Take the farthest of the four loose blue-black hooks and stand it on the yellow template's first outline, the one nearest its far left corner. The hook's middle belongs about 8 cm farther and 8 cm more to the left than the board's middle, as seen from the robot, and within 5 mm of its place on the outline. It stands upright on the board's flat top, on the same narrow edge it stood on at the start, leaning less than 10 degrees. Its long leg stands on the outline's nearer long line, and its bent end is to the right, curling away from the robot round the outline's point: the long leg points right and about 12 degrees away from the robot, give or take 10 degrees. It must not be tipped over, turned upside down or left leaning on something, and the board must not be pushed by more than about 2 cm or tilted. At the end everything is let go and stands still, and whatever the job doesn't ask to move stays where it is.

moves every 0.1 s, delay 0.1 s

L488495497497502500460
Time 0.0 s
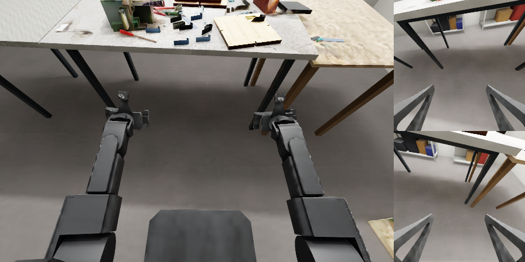C559 R575634350509553584599485499100e580609232 L436633352490554583599515502099e431609234

L475487496495504500460
L459478496496505502460
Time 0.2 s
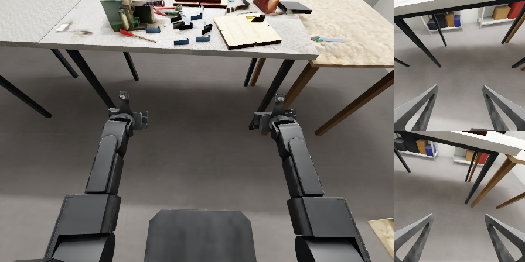C559 R575634350509553584599485499100e580609232 L436634351494558581599512498076e429608234

L452475496496504502468
L456477496495504502484
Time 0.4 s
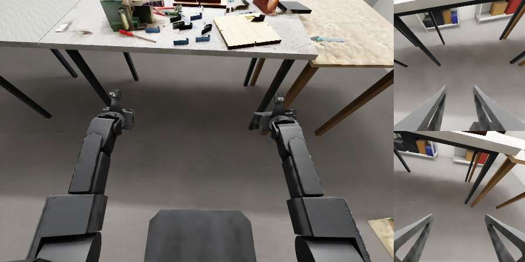C559 R575634350509553584599485499100e580609232 L431632350497561579599512495049e424607234

L472482500498503502495
L471479501499503502500
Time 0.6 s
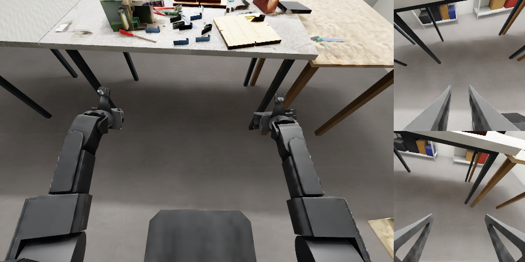C559 R575634350509553584599485499100e580609232 L422629348500565576599512490032e416604233

L470480498496505501500
L455476497496504503500
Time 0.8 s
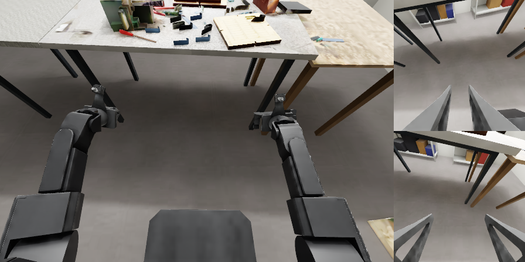C559 R575634350509553584599485499100e580609232 L419627347504568574598510486032e412601234

L465479501499501502500
L468484500497501502500
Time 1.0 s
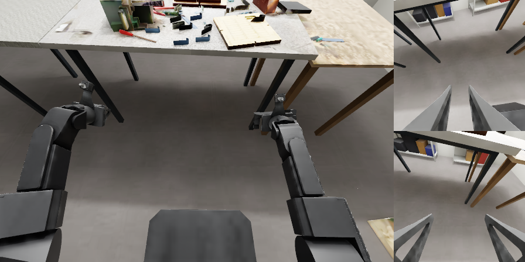C559 R575634350509553584599485499100e580609232 L412623346505569572598511483032e407598234

L471487496494505500500
L457480497494505502500
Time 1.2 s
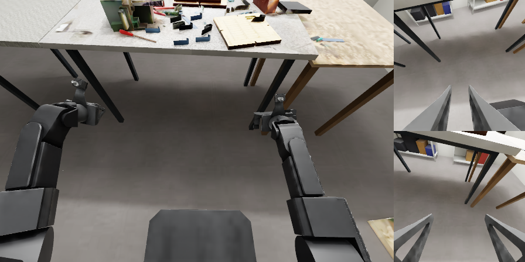C559 R575634350509553584599485499100e580609232 L410622346507571570598509481032e404596234

L464482500497501503500
L468484499497501502500
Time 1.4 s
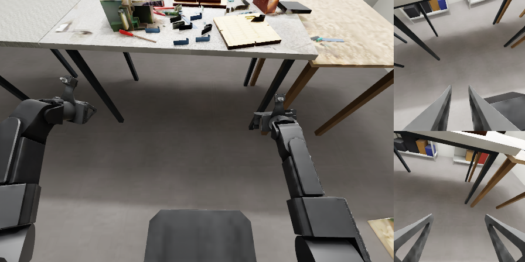C559 R575634350509553584599485499100e580609232 L401619344509575566597509476032e397591235

L471487495494505500500
L456481495494504502500
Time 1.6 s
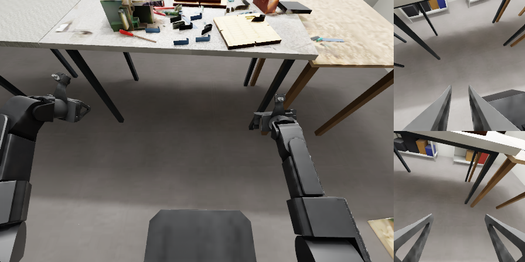C559 R575634350509553584599485499100e580609232 L398617343513577563596507472032e394588236

L465482500497501502500
L470486498496502501500
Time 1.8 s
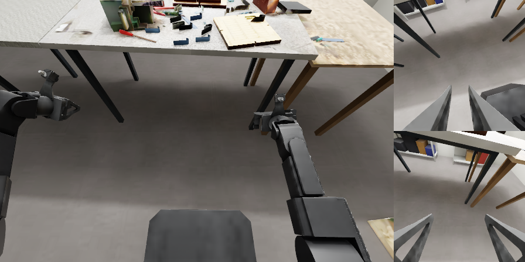C559 R575634350509553584599485499100e580609232 L392615342514579560595507469032e390584236

L472488495494505500500
L456481495493504502500
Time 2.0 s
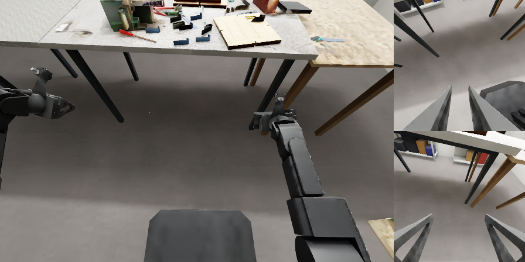C559 R575634350509553584599485499100e580609232 L388613342517581557594505466032e387580238

L467483498496501502500
L470488498496501501500
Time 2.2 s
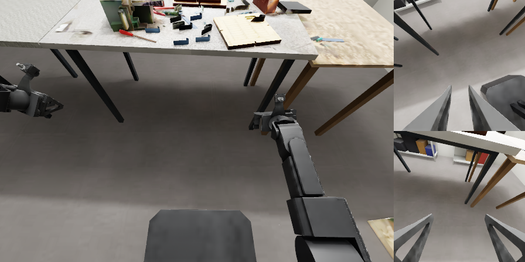C559 R575634350509553584599485499100e580609232 L380608341517583553593505463032e383574240

L475491495495505500500
L466488495494503501500
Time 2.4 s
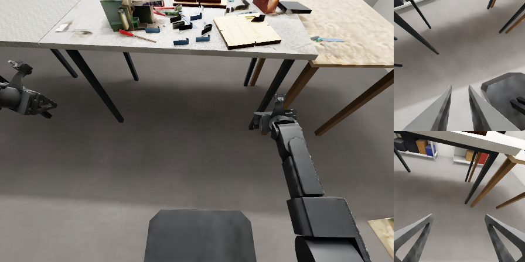C559 R575634350509553584599485499100e580609232 L377608340520584550591503459032e381571241

L467483497496501501500
L479491498
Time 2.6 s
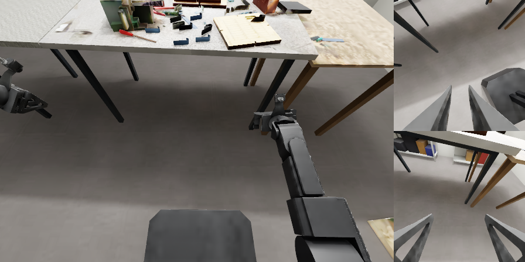C559 R575634350509553584599485499100e580609232 L373606339520586547590502457032e379567243

L485495498497500500500
L487494497497502501500
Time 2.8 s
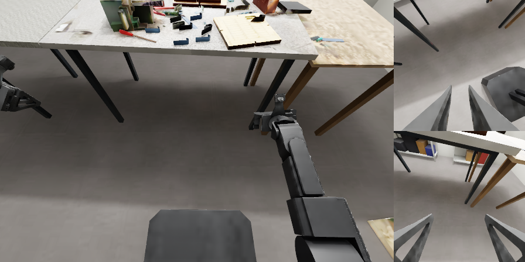C559 R575634350509553584599485499100e580609232 L368604339520587546590501457032e378564245

L485489499
L485490498499500501500
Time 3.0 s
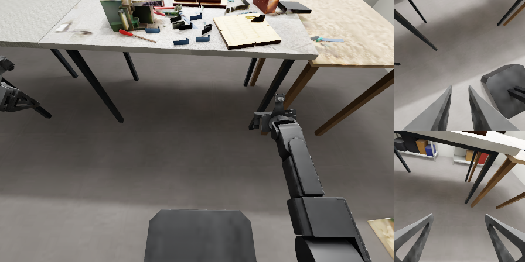C559 R575634350509553584599485499100e580609232 L367604339521588543589500455032e377562246

L488493498
L489493499499501500500
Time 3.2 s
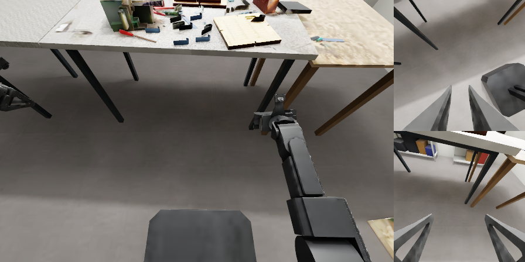C559 R575634350509553584599485499100e580609232 L365603338521588542589500455032e376561247

L488492498
L487492498499500501500
